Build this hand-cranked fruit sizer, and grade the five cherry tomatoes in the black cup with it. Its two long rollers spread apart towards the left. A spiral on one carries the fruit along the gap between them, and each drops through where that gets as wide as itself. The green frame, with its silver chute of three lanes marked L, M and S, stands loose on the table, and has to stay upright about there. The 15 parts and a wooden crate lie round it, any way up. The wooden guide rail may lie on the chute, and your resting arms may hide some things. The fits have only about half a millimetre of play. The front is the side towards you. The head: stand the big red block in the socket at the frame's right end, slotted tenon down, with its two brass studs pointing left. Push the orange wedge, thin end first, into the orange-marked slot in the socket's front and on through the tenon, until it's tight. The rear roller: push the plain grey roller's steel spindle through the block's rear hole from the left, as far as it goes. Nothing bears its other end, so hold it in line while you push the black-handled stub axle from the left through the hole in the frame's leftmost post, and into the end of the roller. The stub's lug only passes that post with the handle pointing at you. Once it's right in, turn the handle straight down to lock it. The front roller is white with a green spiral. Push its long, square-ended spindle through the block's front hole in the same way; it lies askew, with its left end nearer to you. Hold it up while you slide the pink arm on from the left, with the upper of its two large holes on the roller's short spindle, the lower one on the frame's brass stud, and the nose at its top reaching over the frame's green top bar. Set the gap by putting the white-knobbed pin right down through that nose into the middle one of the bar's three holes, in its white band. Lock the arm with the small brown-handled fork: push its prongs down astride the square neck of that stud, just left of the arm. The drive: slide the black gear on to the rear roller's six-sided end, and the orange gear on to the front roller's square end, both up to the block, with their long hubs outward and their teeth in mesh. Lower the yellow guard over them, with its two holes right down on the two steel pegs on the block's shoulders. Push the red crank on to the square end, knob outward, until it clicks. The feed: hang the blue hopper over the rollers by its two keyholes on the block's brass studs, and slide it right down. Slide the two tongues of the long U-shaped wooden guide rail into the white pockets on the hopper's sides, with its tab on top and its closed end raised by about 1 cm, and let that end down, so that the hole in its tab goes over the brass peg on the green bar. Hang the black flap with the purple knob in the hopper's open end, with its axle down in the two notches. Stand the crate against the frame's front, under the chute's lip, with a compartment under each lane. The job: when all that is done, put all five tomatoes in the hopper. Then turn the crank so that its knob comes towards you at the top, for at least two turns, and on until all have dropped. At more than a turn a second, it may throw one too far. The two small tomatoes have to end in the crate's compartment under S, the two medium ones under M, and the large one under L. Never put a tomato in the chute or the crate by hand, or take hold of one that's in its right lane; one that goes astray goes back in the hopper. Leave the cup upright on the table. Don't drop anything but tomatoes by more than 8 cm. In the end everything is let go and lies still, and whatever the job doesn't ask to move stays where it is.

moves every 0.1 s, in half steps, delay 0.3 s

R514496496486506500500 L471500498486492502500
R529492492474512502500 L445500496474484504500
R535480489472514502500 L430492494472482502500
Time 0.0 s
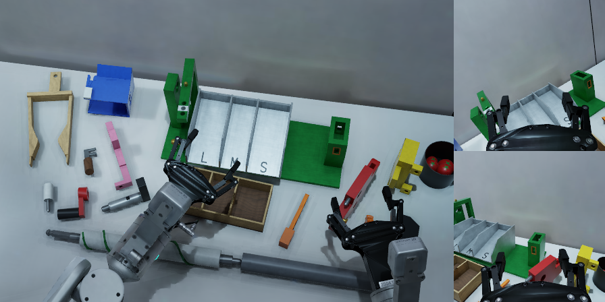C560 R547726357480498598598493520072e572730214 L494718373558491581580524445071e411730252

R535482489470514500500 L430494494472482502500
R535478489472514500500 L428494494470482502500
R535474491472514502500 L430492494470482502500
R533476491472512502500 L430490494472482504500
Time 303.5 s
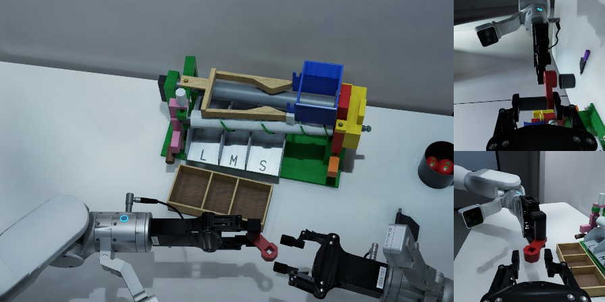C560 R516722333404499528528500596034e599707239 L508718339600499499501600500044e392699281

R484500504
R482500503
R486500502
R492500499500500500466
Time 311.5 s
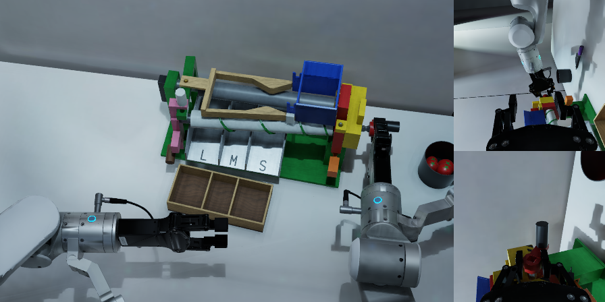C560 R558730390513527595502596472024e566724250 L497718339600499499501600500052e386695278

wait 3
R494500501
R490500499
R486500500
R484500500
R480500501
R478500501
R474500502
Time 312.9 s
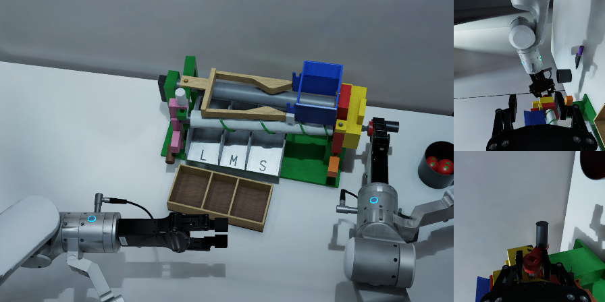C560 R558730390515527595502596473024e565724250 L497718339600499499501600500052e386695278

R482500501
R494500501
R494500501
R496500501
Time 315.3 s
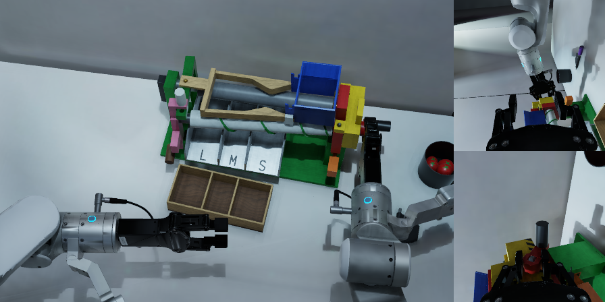C560 R554730390511527596503596473032e565725249 L497718339600499499501600500052e386695278

R508506448488492486493
R512510458483486480495
R515514463482484476500
R517516467482482474500
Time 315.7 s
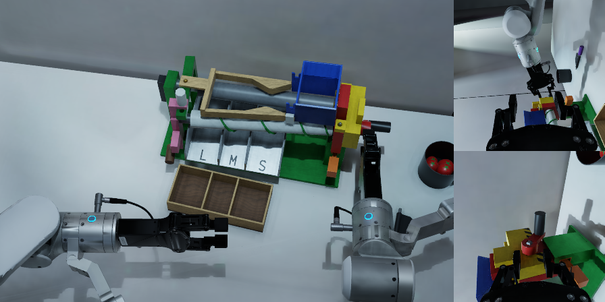C560 R553729382509530595507595470029e569726244 L497718339600499499501600500052e386695278

R515516467480482475500
R518514469480484475500
R518510469482482474500
R518512469482482474500
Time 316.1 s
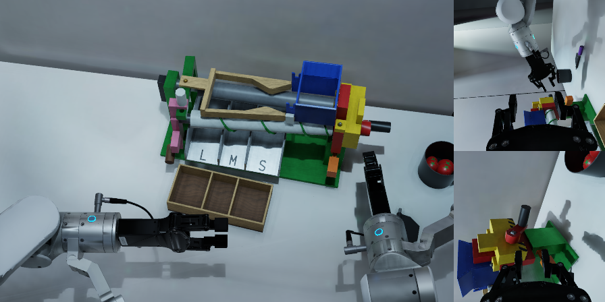C560 R554733374502542591527587459026e578723241 L497718339600499499501600500052e386695278

R518512471482484476500
R516512471482482476500
R518512471482482474500
R520510471482484474500
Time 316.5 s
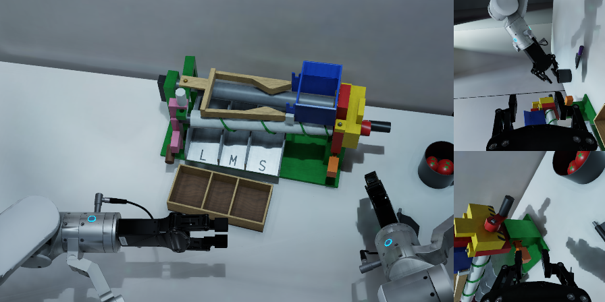C560 R556736367499554584547574453026e586719239 L497718339600499499501600500052e386695278

R516510471482484474500
R516510471482482474500
R516510471480482477500
R518510471482484476500
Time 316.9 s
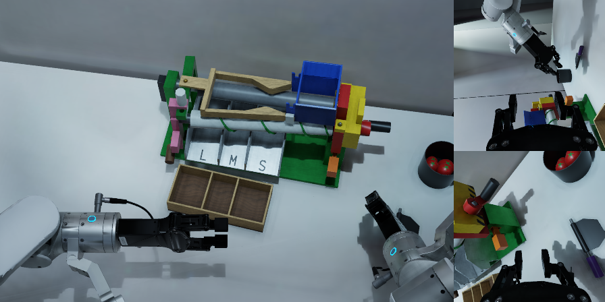C560 R558740360498566575566558451026e592714240 L497718339600499499501600500052e386695278

R518510471482484474500
R516512469482482474500
R516510473482482476500
R518512471482482476500
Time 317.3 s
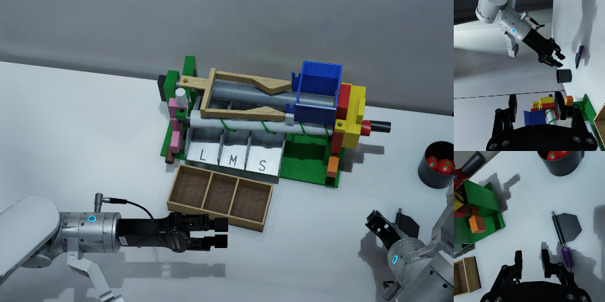C560 R559743353500576565581538455026e595710241 L497718339600499499501600500052e386695278

R518512473482484474500e521464517
R519514475482484476500e521462519
R520512483485486478500
R515508492492494487500
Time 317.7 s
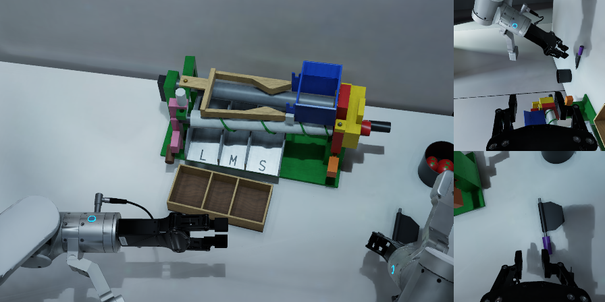C560 R561747345506585552592515465026e598706244 L497718339600499499501600500052e386695278

R509510503497498494500e512478510
R509514507e514474510
R517510508499500496500
R513510508
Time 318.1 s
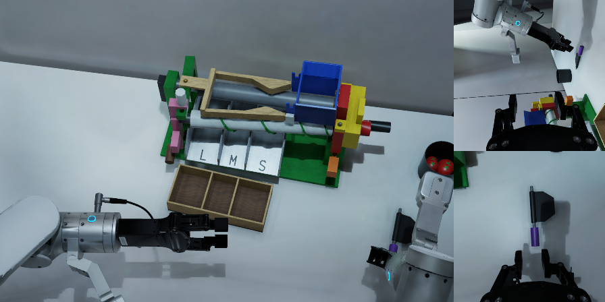C560 R562750342510588547596504471026e600702246 L497718339600499499501600500052e386695278

R511510508499500496500
R509512507e506482511
R507508507499500496500e508478511
R515500506
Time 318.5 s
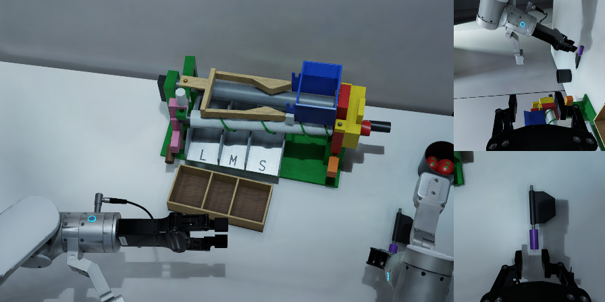C560 R564753343511588546596502472026e601699248 L497718339600499499501600500052e386695278

R509498505
R507498503
R509496503
R509496505
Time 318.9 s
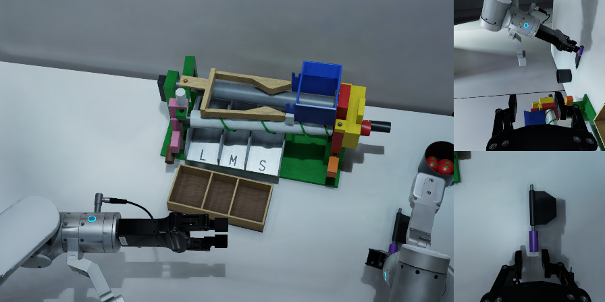C560 R564755343512588545596500474026e602697249 L497718339600499499501600500052e386695278

R509496505
R507498503
R504498501
hold
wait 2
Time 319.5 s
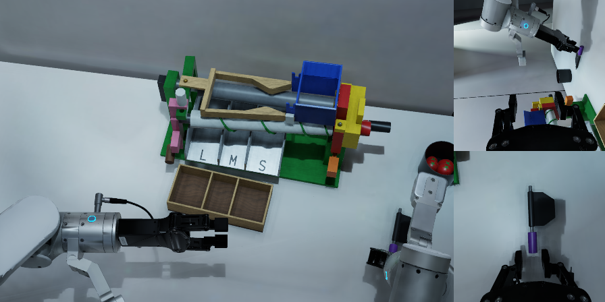C560 R564754344513588545596500473026e602697249 L497718339600499499501600500052e386695278

hold
R503510508
R504518512498502502500
R499522510
R497518509
R497516507e501488510
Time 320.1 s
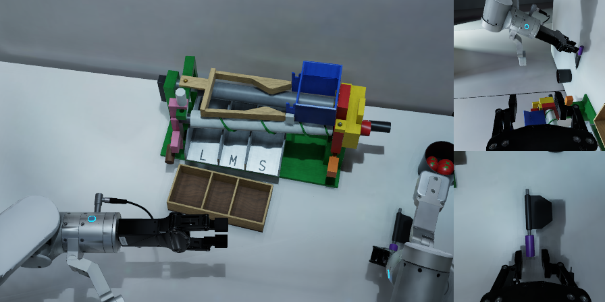C560 R566756345513588545596500471026e602697250 L497718339600499499501600500052e386695278

R497516505e503486510
R501512506
R501514506
R497512505
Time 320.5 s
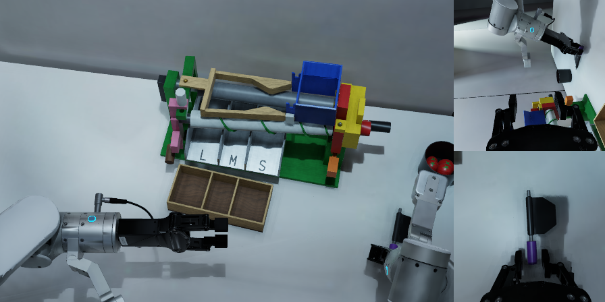C560 R566759347513589545596501472026e601696251 L497718339600499499501600500052e386695278

R496506501500498500474
R496504499500498500474
R495504497500498500485
R495502497500500500488e503492504
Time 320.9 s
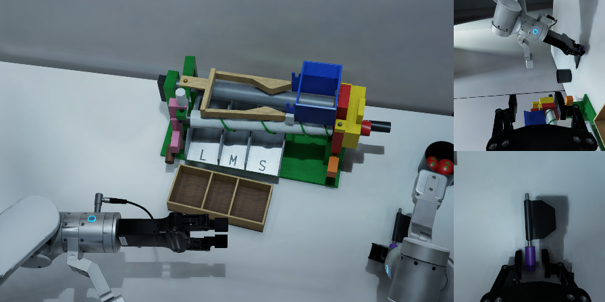C560 R566760348513588545596500471021e601696252 L497718339600499499501600500052e386695278

R495504497498500500488e503492504
R496502499498498500488
hold
hold
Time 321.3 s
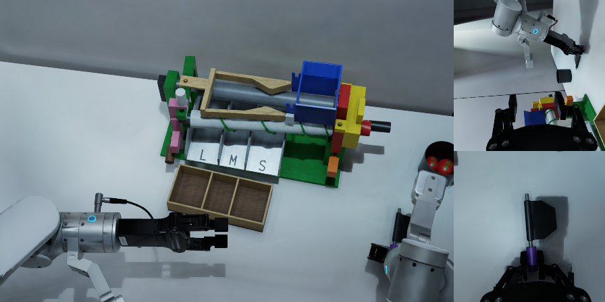C560 R566761348513588545596500471013e601695252 L497718339600499499501600500052e386695278

hold
hold
R499474496500500502490
R499446492501500506490
R502416490506500513490
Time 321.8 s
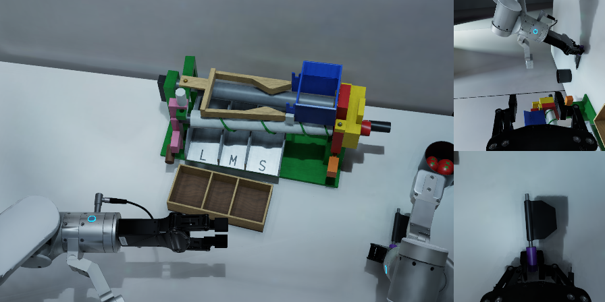C560 R566761348513588545596500472013e601695252 L497718339600499499501600500052e386695278

R499402482509500521490
R495398481512500527490
R488398486513500532490
R471408506513502534490
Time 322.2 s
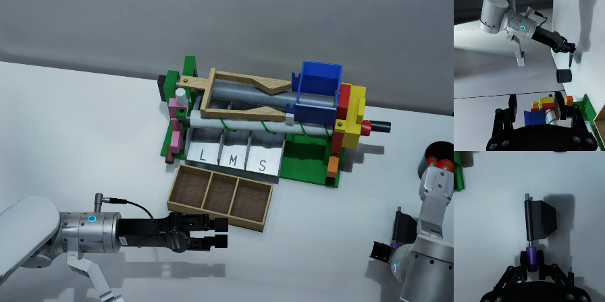C560 R564748344503589546596510472013e606691248 L497718339600499499501600500052e386695278

R457416525511502533490
R441420537511500533490
R438420548513500534490
R434422548511500535490
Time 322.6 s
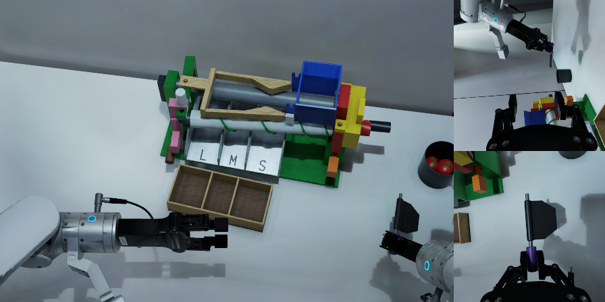C560 R557731343482584551590535474013e610686243 L497718339600499499501600500052e386695278

R436422548511502535490
R432422548511500535490
R434424546511500535490e459540536
R434422548511500535490e451550538
